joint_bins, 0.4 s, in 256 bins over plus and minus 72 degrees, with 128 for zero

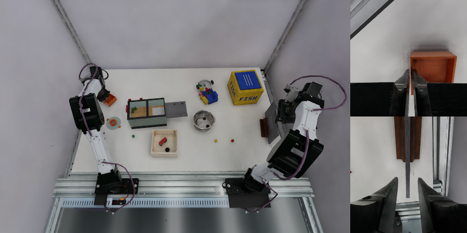R joints -34 87 73 -53 -11 -24, 276 -473 159, 43 -6 -90, -14 -99 0, 29. L joints 13 133 105 -39 -19 -37, 493 464 37, 30 40 -86, 82 -58 1, 3. Camera -177 15 966, 51 2 -86, 0 -100 -2

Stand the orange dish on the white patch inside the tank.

133 129 131 134 130 136 91 128 126 132 119 127 128 0
